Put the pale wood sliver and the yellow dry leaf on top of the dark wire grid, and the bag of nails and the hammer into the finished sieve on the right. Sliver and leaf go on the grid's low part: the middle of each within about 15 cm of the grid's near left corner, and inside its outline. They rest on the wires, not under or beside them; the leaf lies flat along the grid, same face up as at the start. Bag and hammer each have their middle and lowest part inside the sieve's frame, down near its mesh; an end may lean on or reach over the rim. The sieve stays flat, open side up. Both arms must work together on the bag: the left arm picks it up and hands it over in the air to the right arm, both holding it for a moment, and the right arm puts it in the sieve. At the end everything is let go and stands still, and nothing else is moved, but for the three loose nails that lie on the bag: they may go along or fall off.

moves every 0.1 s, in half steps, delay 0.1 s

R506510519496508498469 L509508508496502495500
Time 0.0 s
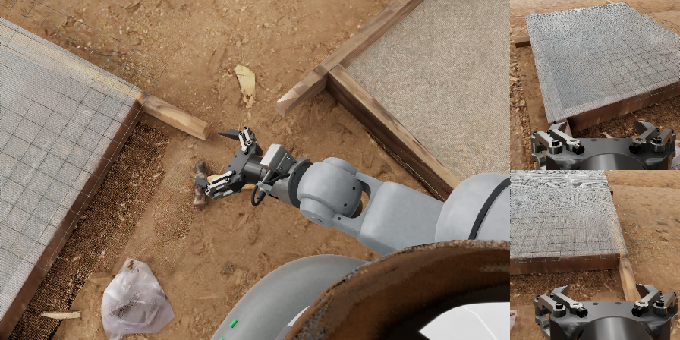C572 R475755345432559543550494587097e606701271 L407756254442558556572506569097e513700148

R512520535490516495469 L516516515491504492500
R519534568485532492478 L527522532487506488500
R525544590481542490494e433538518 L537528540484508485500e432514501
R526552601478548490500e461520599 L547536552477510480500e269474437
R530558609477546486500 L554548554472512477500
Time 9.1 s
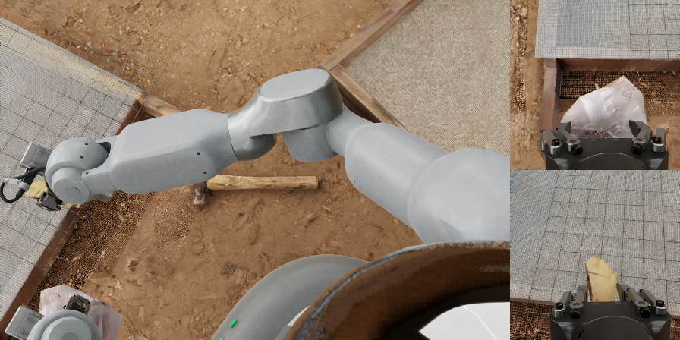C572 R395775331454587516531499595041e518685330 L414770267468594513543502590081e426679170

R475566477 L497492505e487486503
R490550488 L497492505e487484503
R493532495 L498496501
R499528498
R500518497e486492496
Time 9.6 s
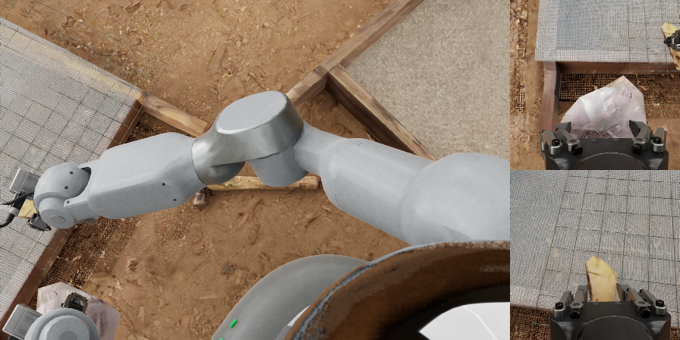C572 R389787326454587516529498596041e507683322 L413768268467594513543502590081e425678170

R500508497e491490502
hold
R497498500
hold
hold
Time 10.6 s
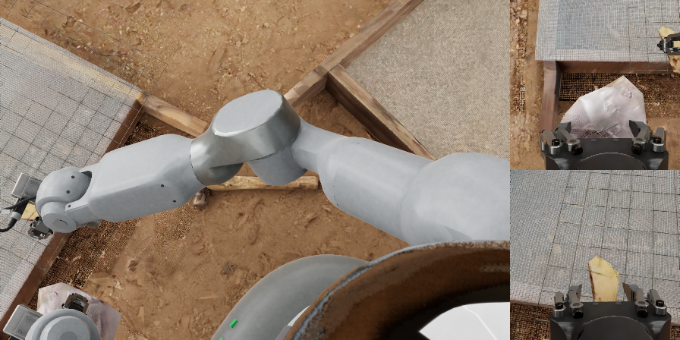C572 R390786324454588516529498596061e509682324 L413769268467594513543502590081e424677170

R566432509473508518500e610482606
R589456524466512524500 Le491490502
R595480521458516528500 Le490488503
R601492519455516528500 L500500513
R596488523455516528500 L505500525
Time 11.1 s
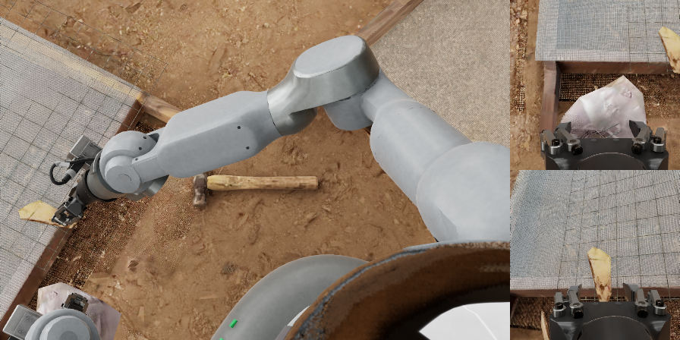C572 R406774324437578495534533588061e536681342 L413768268467594513543502590081e423677172

R593486525455518528500 L508498546
R595488524457518527500 L506498556
R592492518457518527500 L507496573
R588492514458518528500 L508496583
R582494503457518527500 L509494590
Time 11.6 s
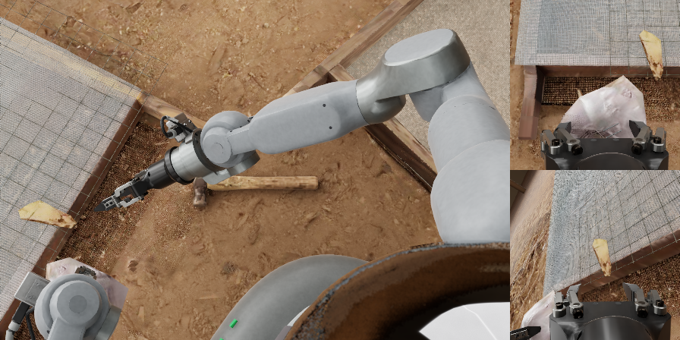C572 R428770326417551477529574560061e566683344 L416768281468594513543502590081e424680183

R578498496457518527500 L506496590
R568500481457516527500e550538451 L506496587
R562504471457516527500e538548440 L506496584
R545502461458516525500 L503496571e503488574
R536502453463514524500 L500496558e500482564
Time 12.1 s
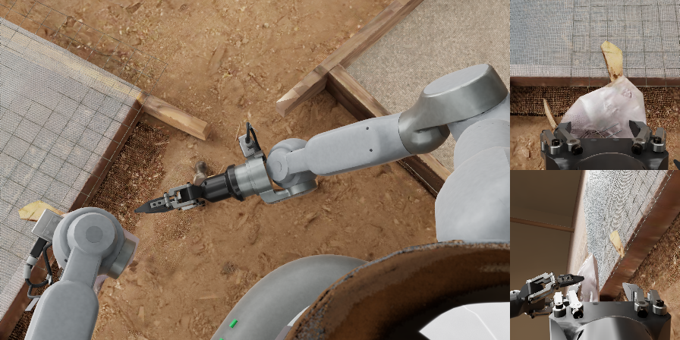C572 R446768321405517476512597522061e580690334 L420767304468594514543501590081e427683204

R526504462472510516500 L496498538
R518508472479508510500 L501500528
R506502489491506505500 L499502514
R500504497 L497500505
Le493488504
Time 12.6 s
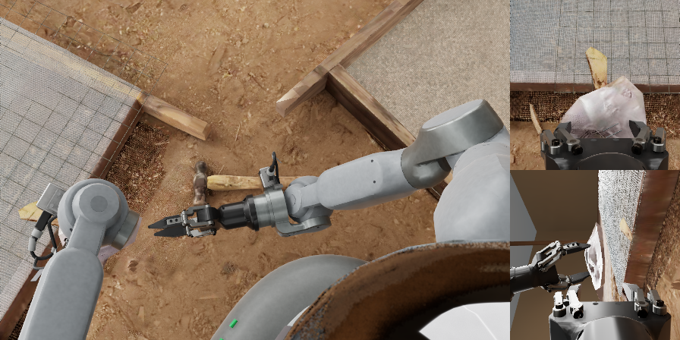C572 R451768313402502481502600502061e581697325 L420766312468594514543502590081e428682213

R501498504
L496498501
hold
hold
hold
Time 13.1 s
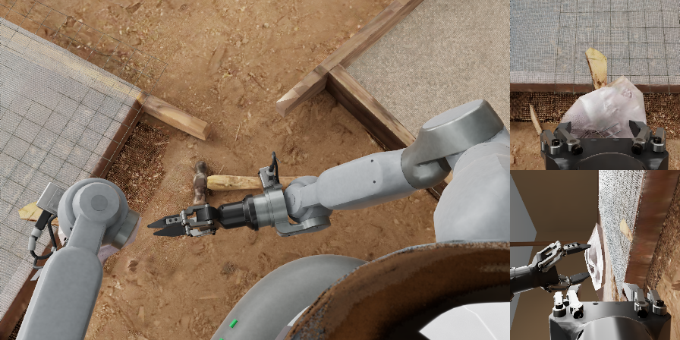C572 R451768313402502481502600502061e581697325 L420766312467594513543502590081e427681214

hold
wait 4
R485502497
R469502495
R452498491
R446496489
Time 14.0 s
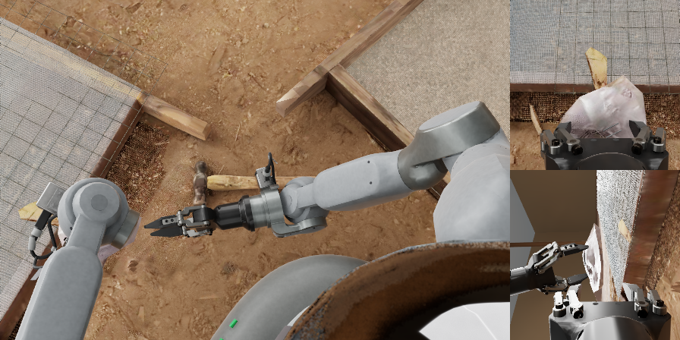C572 R448769313402503481502600503061e579698325 L420766312467594513543502590081e427680214

R446498489
R446500489
R454500489
R461500491
R479502494498498501460
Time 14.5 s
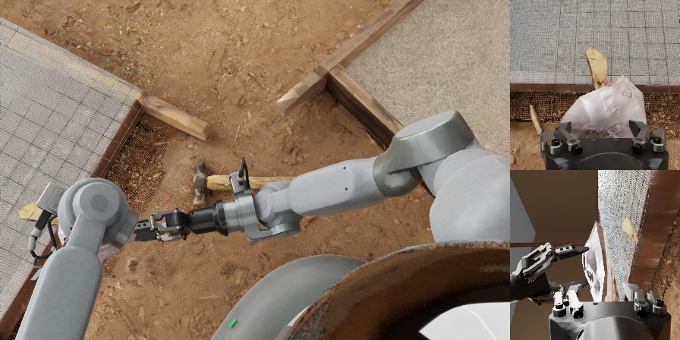C572 R436769311402502482502600503061e571701323 L420766312467594513543502590081e427680214

R492500497498498501460
R497500500500500500460
R497500497501500502469
R497498497501500502480
R497500497500500500490
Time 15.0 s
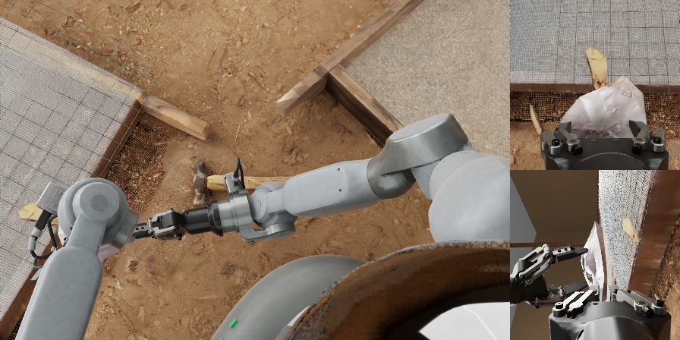C572 R434769311402502481501600502011e569702322 L420766312467594513543502590081e427680214

R497498497500500500490
R497498497500498500490
hold
hold
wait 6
L500500500500500500516
